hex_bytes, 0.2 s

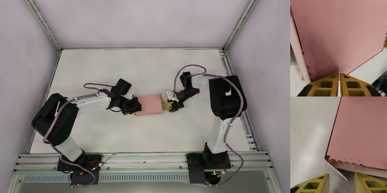R 114 822 395, -72 65 -25, -30 2 95, 28. L -28 800 364, 64 77 3, 77 -64 5, 0. Camera 852, 0 87 49, 100 0 0

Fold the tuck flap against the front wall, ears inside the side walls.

8047ED802800800800B2F800800800800800800FFF
